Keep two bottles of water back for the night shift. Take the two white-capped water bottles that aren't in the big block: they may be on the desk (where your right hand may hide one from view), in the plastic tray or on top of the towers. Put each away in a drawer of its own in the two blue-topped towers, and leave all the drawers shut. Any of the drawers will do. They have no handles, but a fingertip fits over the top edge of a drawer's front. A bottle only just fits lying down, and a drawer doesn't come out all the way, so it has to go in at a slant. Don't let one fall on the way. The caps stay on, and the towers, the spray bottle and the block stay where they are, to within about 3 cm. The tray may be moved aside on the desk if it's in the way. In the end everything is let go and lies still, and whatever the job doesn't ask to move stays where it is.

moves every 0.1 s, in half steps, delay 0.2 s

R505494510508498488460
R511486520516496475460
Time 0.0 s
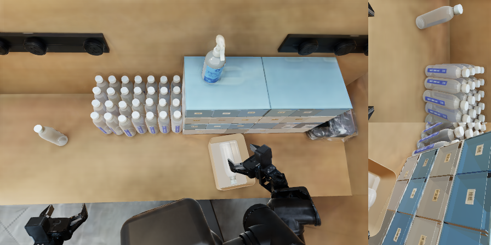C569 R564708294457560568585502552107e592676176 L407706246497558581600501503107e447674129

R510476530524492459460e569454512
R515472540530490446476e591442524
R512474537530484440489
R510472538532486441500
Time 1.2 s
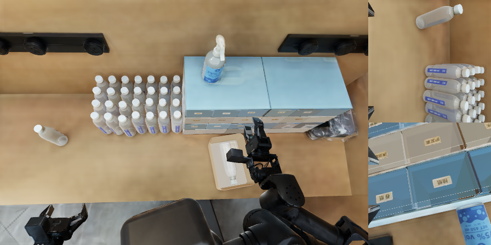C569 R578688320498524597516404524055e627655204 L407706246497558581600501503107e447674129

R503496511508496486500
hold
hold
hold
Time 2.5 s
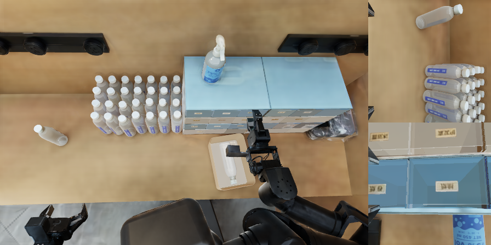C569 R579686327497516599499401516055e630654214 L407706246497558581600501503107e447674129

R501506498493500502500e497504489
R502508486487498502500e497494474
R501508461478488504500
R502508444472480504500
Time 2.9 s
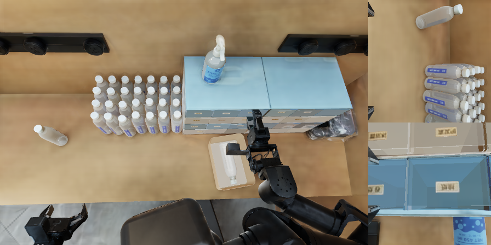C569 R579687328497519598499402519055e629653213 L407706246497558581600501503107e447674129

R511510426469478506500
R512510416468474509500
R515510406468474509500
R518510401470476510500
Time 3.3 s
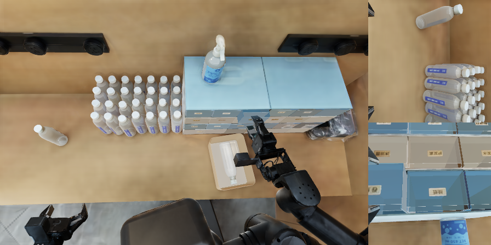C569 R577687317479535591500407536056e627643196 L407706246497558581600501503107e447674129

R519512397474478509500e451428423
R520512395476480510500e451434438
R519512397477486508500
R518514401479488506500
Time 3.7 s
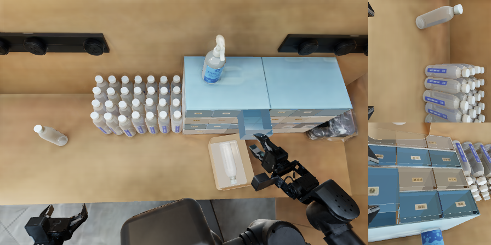C569 R576686297456546577500414551057e619628179 L407706246497558581600501503107e447674129

R517514420484494504500
R518514437487498500500
R515502463492500500500
R511490484
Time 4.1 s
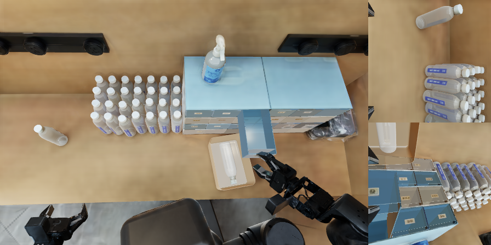C569 R577686280447550568499419559057e611617171 L407706246497558581600501503107e447674129

R506476495
R501462498e489458503
R501476498e494466505
R501496496
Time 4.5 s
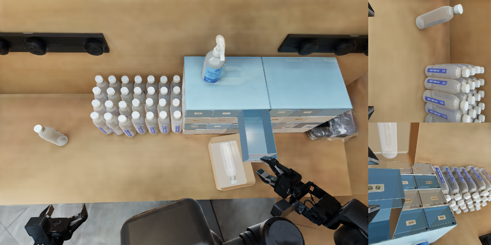C569 R579683277447552567500421561056e608613170 L407706246497558581600501503107e447674129

hold
hold
hold
R496506491503490488533
R493516481507482477533
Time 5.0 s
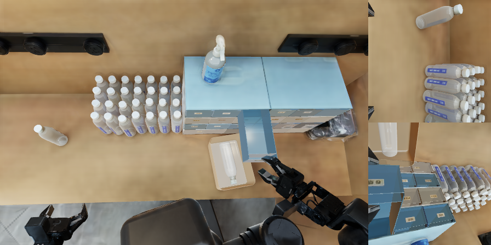C569 R579681277447553567499421562055e607609170 L407706246497558581600501503107e447674129

R490528476509472463522
R486540471511462453506
R483552478513458450500
R481558488513460450500e517522507
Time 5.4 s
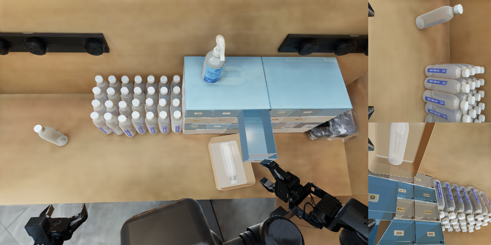C569 R578687272449562560471422556087e607610169 L407706246497558581600501503107e447674129

R477568502512460451500e534534520
R474578505510458451500
R472584519510458451500
R467590528510458453500
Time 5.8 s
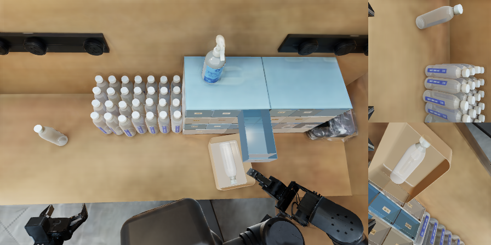C569 R576702268461577551427440534088e611616172 L407706246497558581600501503107e447674129

R464596537509458455500
R464600544508458452500
R468588545505464460500
R468576545505468468500
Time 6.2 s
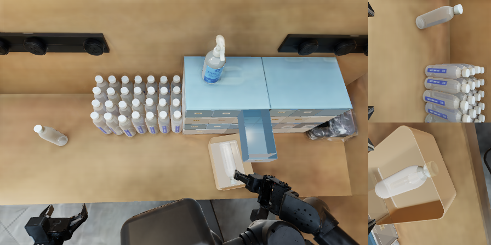C569 R573723274480586546404474506088e624632188 L407706246497558581600501503107e447674129

R479556536505476474500
R483538528505482483500
R491520516502492492500
R495506509
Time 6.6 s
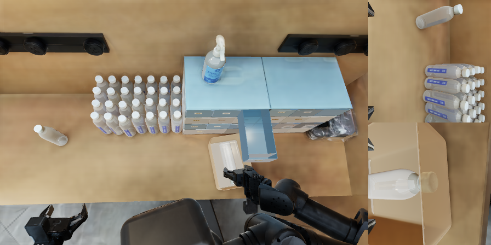C569 R569737280491589546401498486088e632644211 L407706246497558581600501503107e447674129

R499500504
hold
hold
hold
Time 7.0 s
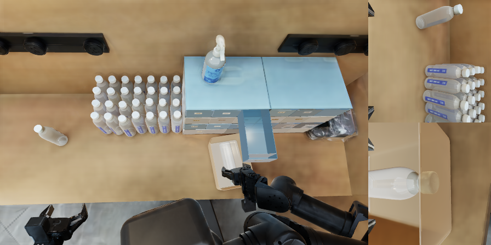C569 R568739282492588546401500483088e632646216 L407706246497558581600501503107e447674129

R500516513
R500532521
R497542526
R494548529
R494544529
R494536529
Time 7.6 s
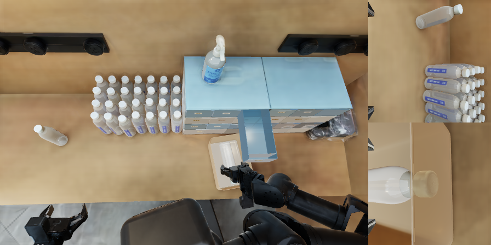C569 R568746285492589546401500484088e632650221 L407706246497558581600501503107e447674129

R494520519502500501460
R497506512502500501460
R499500504502500501463
R499500502502500501482
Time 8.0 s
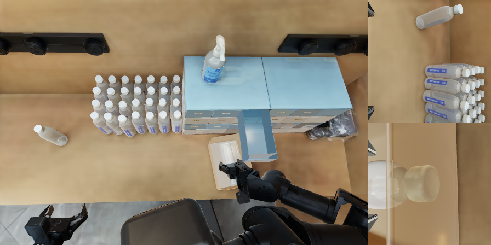C569 R568752289492589546401500484068e630655225 L407706246497558581600501503107e447674129

R499500502500500500488
R499500502500500500488
R499474502506500502488
R500446500510500501490
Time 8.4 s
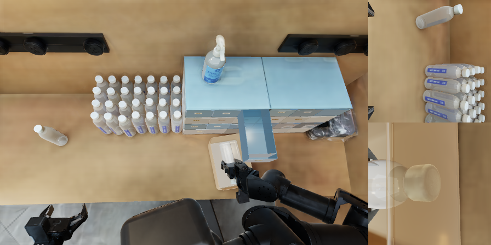C569 R567752289492588546401500484053e630654225 L407706246497558581600501503107e447674129

R497420497514500502490
R499408496516500503490
R501422496512500503490e507456454
R502442494510500503490
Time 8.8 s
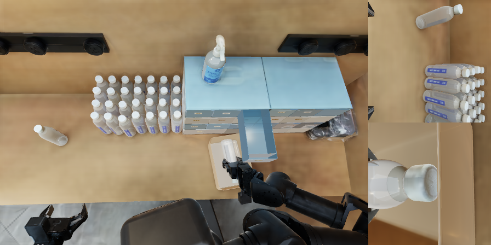C569 R567740290491584554401500484053e632649220 L407706246497558581600501503107e447674129

R501470496
R499490496
R498496499
R498496501
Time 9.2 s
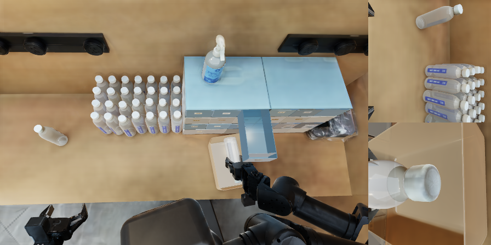C569 R568731290490581558401500484053e632644213 L407706246497558581600501503107e447674129

R498496501
R498496501
hold
hold
hold
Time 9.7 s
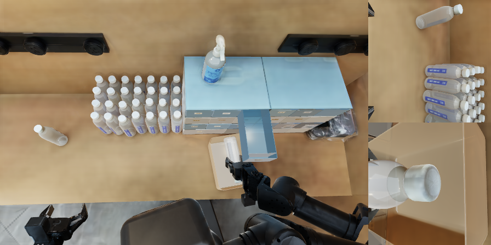C569 R568730290490581558401500484053e632643212 L407706246497558581600501503107e447674129

R522488488498502499490
R544478477496504499490
R581464463495510496490
R606452452493512496490
R619440449491514495490
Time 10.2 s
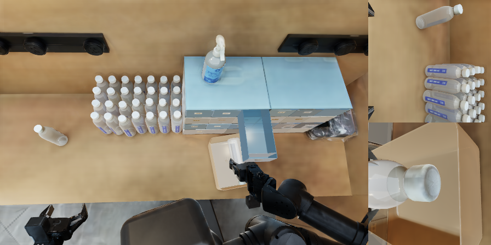C569 R573727287490581557401499485052e631638205 L407706246497558581600501503107e447674129

R618432451489516495490
R611418462490514493490
R605406470490512493490
R590392484488510492490
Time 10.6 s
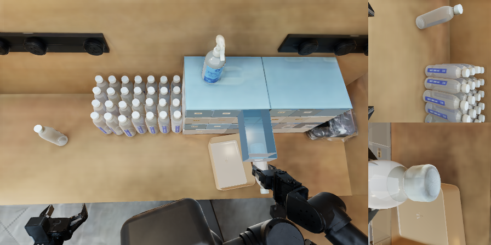C569 R593714277495586552400498494052e623619186 L407706246497558581600501503107e447674129

R581382494486510492490
R551374517484506491490
R529370529481504492490
R492380548481498492490
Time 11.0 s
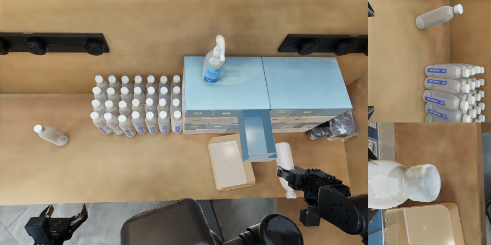C569 R607692274498591542400498501052e613599183 L407706246497558581600501503107e447674129

R464392558481498494490
R433420566478496496490
R419438570476494495490e453408639
R411466564476492497490e450426637
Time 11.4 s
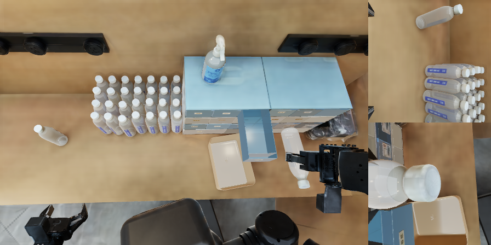C569 R602669283499596529400499502052e608579199 L407706246497558581600501503107e447674129

R414484560478494496490
R435496544484496497490
R457500533490496497490
R480498517
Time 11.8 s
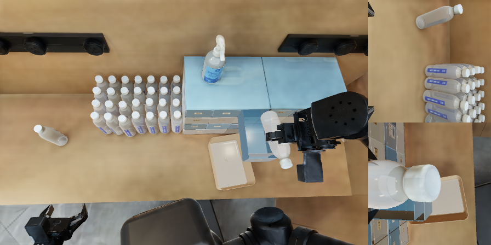C569 R583661295499599515400499499052e599565223 L407706246497558581600501503107e447674129

R496498507e505504512
R503498503e510506503
R501496504
R501496504
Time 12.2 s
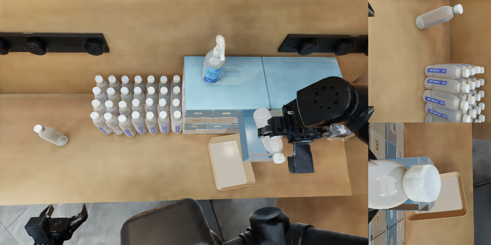C569 R579662297500599511400501497052e597564230 L407706246497558581600501503107e447674129

R501496504
R503498505
R501498502
hold
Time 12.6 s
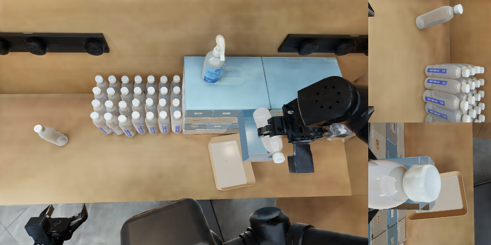C569 R579661298500599511400500497052e597564230 L407706246497558581600501503107e447674129

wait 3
R501522504496500501490
R500544506494500500490
R500566508492500500490
R498574506489500501490e543542560
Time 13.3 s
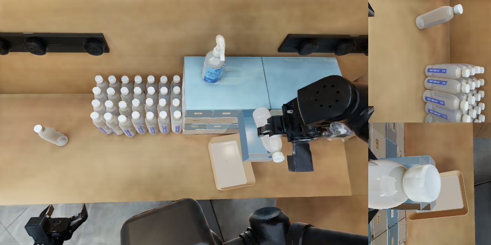C569 R579664299499599511400500498052e599565232 L407706246497558581600501503107e447674129

R500564508492500500490e551550552
R493550517
R495532526
R498524529504500501490e539544524
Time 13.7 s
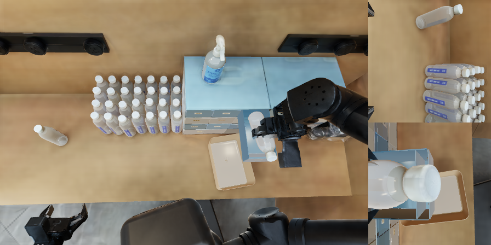C569 R579676301500600506400500498052e606572242 L407706246497558581600501503107e447674129

R499520533508500500490e551552511
R491516531511498505490
R494512529514498502490
R495514526516500501490e540544491
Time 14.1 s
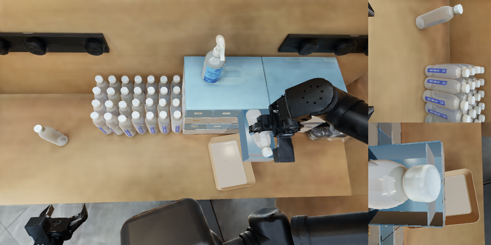C569 R579681307500600509400500498052e612580246 L407706246497558581600501503107e447674129

R496516520518500501490e547554482
R489514522521500506490
R494512515522500502490
R494514507522498502490
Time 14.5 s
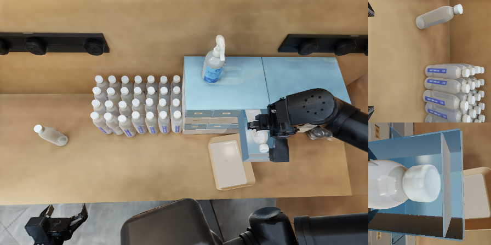C569 R580684312500598522400500498052e619587244 L407706246497558581600501503107e447674129

R494516500522498502490e522522469
R496516501522500502490e520522468
R492518500522500502490
R494520498520500502490
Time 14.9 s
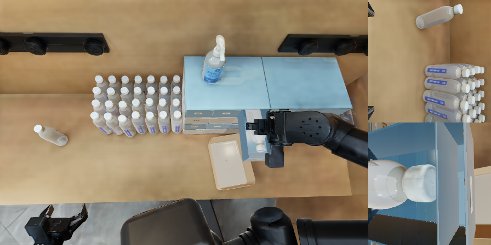C569 R580688314500593537400500498052e623591239 L407706246497558581600501503107e447674129

R495512496510500501514
R497504497502500501509
R498500499500498500506
hold
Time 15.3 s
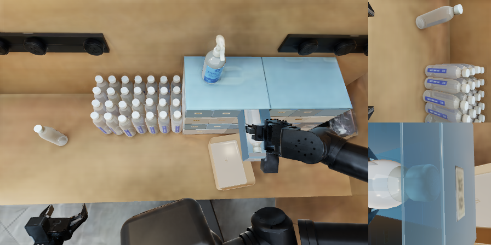C569 R579691314499588547400500498058e625593236 L407706246497558581600501503107e447674129

hold
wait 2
R499476496
R500450494
R499414481502506507494
